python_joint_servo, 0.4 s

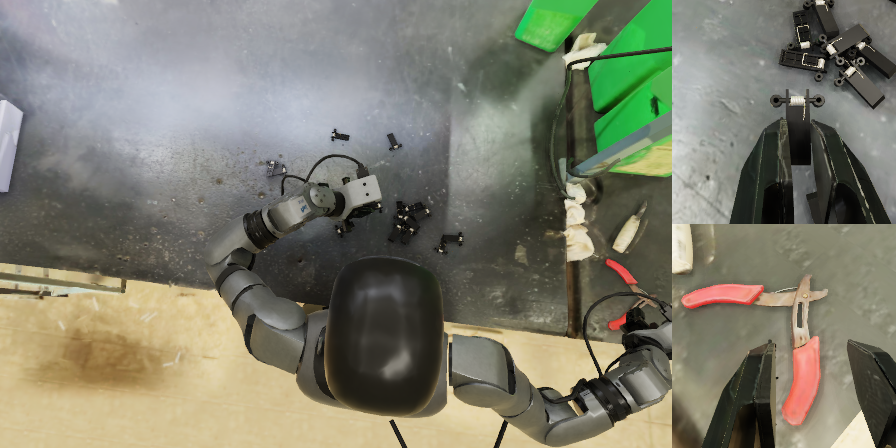R joints 19 -46 -61 14 40 53 16, 116 -536 45, 55 -52 -65, -69 -72 -1, 39. L joints -50 52 -34 -27 -48 66 -23, 271 21 51, 25 -66 -71, -93 -36 1, 12. Camera 34 57 813, 24 4 -97, 13 -99 0
right.servo_j([0.329, -0.803, -1.070, 0.240, 0.701, 0.919, 0.279])
right.gripper.move(0.039)
left.servo_j([-0.876, 0.899, -0.591, -0.475, -0.839, 1.153, -0.393])
left.gripper.move(0.012)

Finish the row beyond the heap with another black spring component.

right.gripper.move(0.040)
left.servo_j([-0.902, 0.849, -0.510, -0.131, -0.833, 1.045, -0.259])
left.gripper.move(0.000)
